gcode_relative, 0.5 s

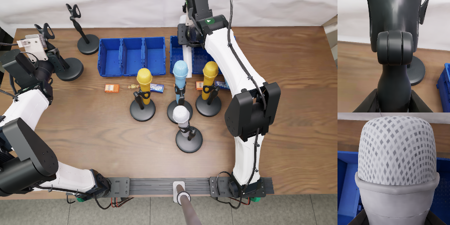R 554 -65 193, 58 20 -79, 15 -98 -14, 37. L 478 426 207, 92 9 -38, 11 -99 3, 25. Camera 57 -4 791, 30 1 -95, 0 -100 -1

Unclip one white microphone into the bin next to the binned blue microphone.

T1 G91 G1 X-0.4 Y-49.5 Z-46.2 A-1.4 B11.5 C-4.1 S0.0
T2 G91 G1 X44.8 Y33.1 Z-21.4 A1.0 B0.3 C8.7 S0.0
